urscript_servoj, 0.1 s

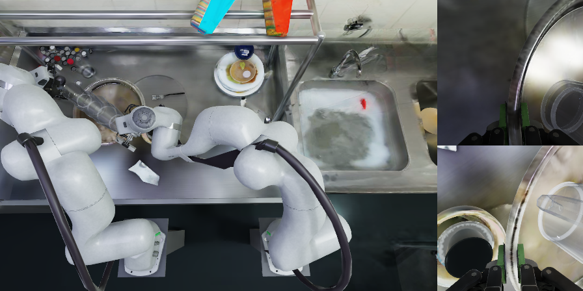R joints 22 43 36 -94 -50 154 -66, 472 333 159, 30 38 -88, 39 79 48, 16. L joints 10 40 35 -85 -49 102 76, 601 621 173, 17 -43 -89, -32 -88 36, 16. Camera 46 -38 1140, 32 1 -95, 0 -100 -1
servoj([0.3833, 0.7520, 0.6202, -1.6409, -0.8668, 2.6850, -1.1583]) # right
rq_move(210) # right
servoj([0.1811, 0.6984, 0.6073, -1.4866, -0.8468, 1.7869, 1.3291]) # left
rq_move(208) # left

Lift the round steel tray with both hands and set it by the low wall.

servoj([0.2748, 0.6221, 0.6410, -1.8453, -0.8702, 2.7793, -1.1623]) # right
rq_move(255) # right
servoj([0.0521, 0.5287, 0.6283, -1.7400, -0.8342, 1.9249, 1.3271]) # left
rq_move(254) # left
